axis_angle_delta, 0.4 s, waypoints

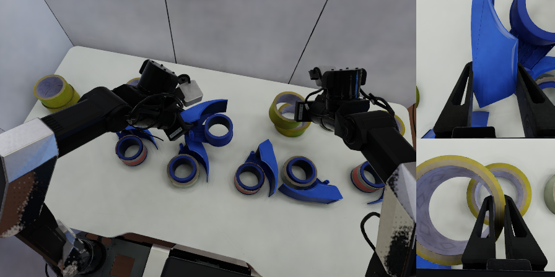R 484 -161 129, 63 21 -75, 28 -96 -4, 12. L 371 135 137, 47 -35 -81, -74 -66 -14, 39. Camera 77 8 690, 41 10 -91, 23 -97 0

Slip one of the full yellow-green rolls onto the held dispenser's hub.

right position: -3.4 5.9 3.6; rotation: 0.50 -0.30 0.81 5.7; gripper: 0.0
left position: 0.0 0.0 0.0; gripper: 0.1
